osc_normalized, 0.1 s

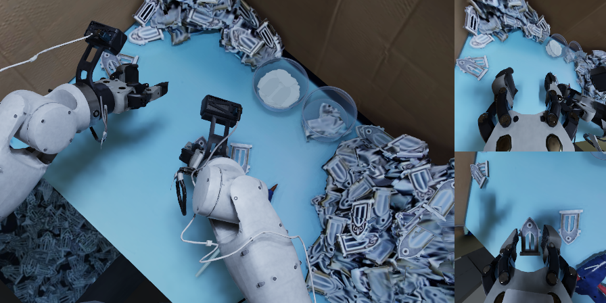R 467 140 72, 45 42 -79, 22 -91 -36, 48. L 529 266 157, 72 -34 -60, -13 -92 37, 60. Camera 202 -20 1022, 28 11 -95, 37 -93 0

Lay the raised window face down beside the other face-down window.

[0.012, 0.006, -0.041, -0.109, -0.010, 0.008, 0.91, 0.042, 0.029, -0.007, 0.093, -0.007, 0.009, 0.01]
